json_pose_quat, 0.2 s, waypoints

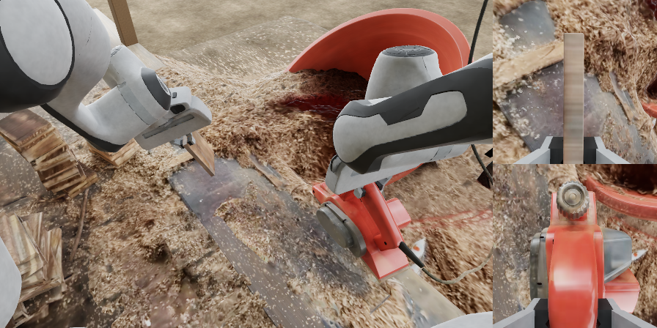R 338 -225 224, -9 -3 -100, 34 -94 0, 31. L 561 177 174, 8 -39 -92, 3 -92 39, 12. Camera -60 25 725, 69 0 -72, -4 -100 -3
{"right": {"position": [0.338, -0.225, 0.224], "rotation": [0.006, 0.984, 0.171, -0.047], "gripper": 0.031}, "left": {"position": [0.561, 0.177, 0.174], "rotation": [0.199, 0.979, 0.023, 0.035], "gripper": 0.012}}

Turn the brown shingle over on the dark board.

{"right": {"position": [0.351, -0.224, 0.252], "rotation": [0.001, 0.985, 0.174, -0.012], "gripper": 0.000}, "left": {"position": [0.560, 0.170, 0.162], "rotation": [0.279, 0.953, 0.098, 0.071], "gripper": 0.000}}
